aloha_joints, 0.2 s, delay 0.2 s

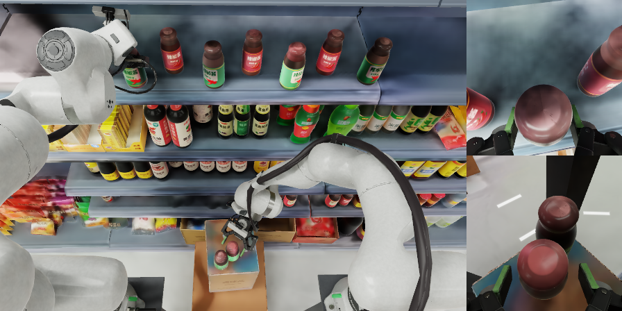R joints 2 93 26 -93 12 145 -146, 247 2 -318, -64 44 -63, 56 83 1, 81. L joints -1 -24 -6 -147 -8 168 8, 562 284 401, 70 -9 -71, -12 -99 0, 58. Camera -119 24 1025, 52 -2 -85, -1 -100 2
[-0.026, -0.413, -0.102, -2.559, -0.133, 2.932, 0.140, 0.68, 0.043, 1.619, 0.457, -1.616, 0.216, 2.532, -2.554, 0.94]

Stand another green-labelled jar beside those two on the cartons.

[-0.025, -0.421, -0.103, -2.562, -0.133, 2.927, 0.139, 0.47, 0.044, 1.612, 0.452, -1.626, 0.217, 2.541, -2.551, 0.94]
